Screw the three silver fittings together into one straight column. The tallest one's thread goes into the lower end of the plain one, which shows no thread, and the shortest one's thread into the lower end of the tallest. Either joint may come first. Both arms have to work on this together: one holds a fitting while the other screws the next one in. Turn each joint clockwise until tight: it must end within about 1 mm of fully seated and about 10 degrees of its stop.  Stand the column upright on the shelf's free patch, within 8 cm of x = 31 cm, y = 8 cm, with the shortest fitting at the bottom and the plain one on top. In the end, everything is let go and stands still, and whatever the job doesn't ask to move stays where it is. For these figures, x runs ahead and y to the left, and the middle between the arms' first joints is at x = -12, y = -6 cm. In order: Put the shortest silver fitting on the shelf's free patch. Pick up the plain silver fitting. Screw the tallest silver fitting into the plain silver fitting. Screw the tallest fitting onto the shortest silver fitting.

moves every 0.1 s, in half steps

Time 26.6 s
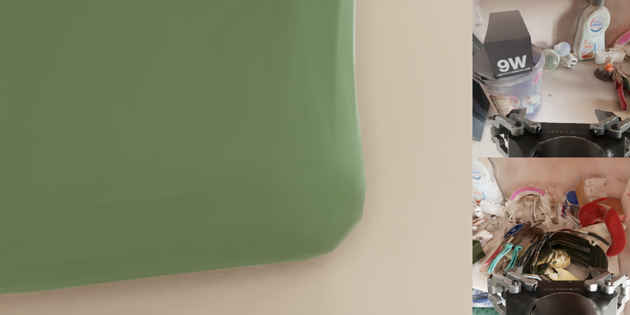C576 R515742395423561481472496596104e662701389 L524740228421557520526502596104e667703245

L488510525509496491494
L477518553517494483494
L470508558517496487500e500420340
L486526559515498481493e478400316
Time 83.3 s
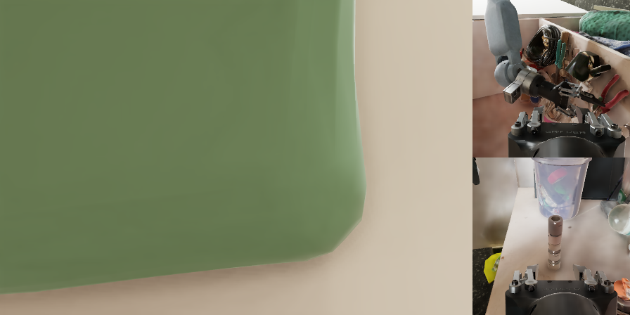C576 R490766280494557418400497505055e566728396 L516732276454545576504587451049e612647174

hold
hold
hold
hold
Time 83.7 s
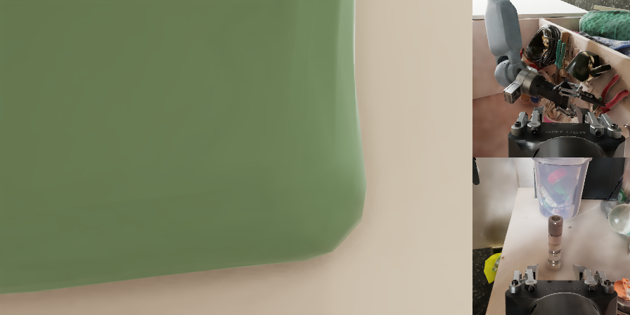C576 R490767280494557418400497505055e566728396 L516732276454545576504587451049e612647174

hold
hold
hold
hold
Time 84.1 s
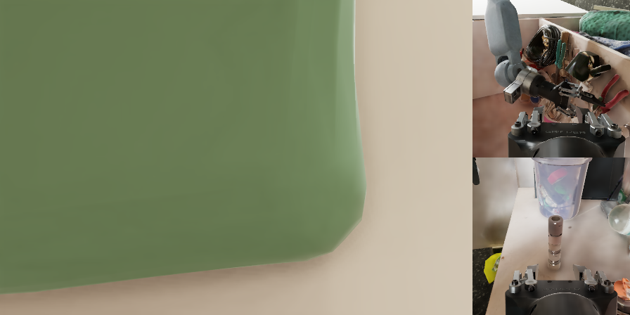C576 R490766280494557418400497505055e566728396 L516732276454545576504587451049e612647174

done
